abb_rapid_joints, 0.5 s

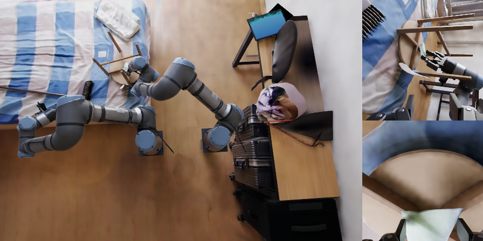R joints -37 -150 -84 -8 93 175, 583 369 419, 25 40 -88, -85 52 0, 68. L joints 1 -134 -78 -119 55 72, 279 701 619, 59 -71 -40, 25 -30 92, 48. Camera -112 16 2006, 17 -1 -99, -5 -100 0
T_ROB_R: MoveAbsJ [-37.0,-150.0,-84.0,-7.9,92.6,175.1], vmax, fine, tool0;
T_ROB_R: g_MoveTo 67.7;
T_ROB_L: MoveAbsJ [1.0,-134.1,-77.7,-119.2,55.0,71.9], vmax, fine, tool0;
T_ROB_L: g_MoveTo 48.4;

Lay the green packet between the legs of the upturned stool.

T_ROB_R: MoveAbsJ [-36.8,-154.2,-78.0,-9.8,92.4,175.3], vmax, fine, tool0;
T_ROB_R: g_MoveTo 27.9;
T_ROB_L: g_MoveTo 48.3;
